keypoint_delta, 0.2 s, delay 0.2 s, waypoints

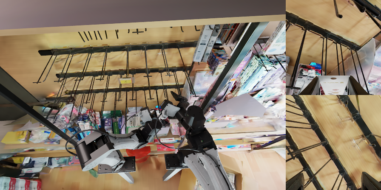R 112 616 395, -44 15 88, 49 -78 38, 68. L 38 801 417, 15 33 93, 85 -53 4, 33. Camera 1420, -2 83 56, 100 2 0

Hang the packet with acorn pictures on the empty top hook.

R502510496495492499474476487 L478464493516487496537497499
